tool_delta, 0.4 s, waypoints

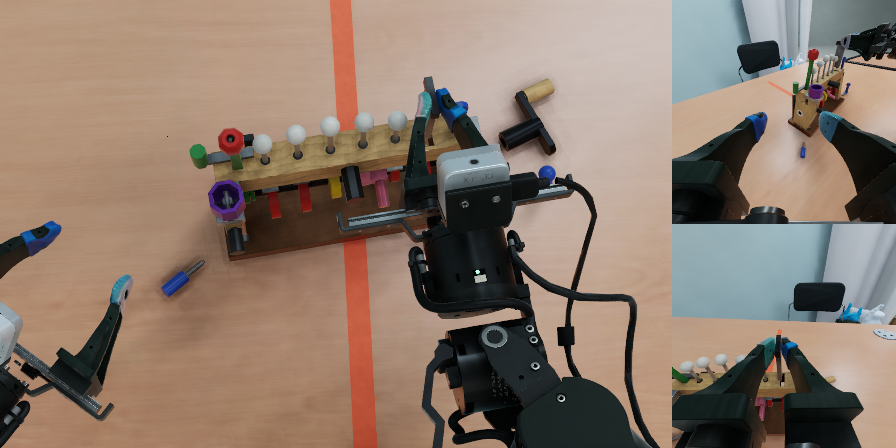R 71 721 313, -17 -1 98, 98 0 17, 6. L -185 762 207, 57 10 82, 82 6 -58, 59. Camera 918, 0 95 30, 100 0 0

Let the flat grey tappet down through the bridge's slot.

R496503500498499501494 L500500500500500500501
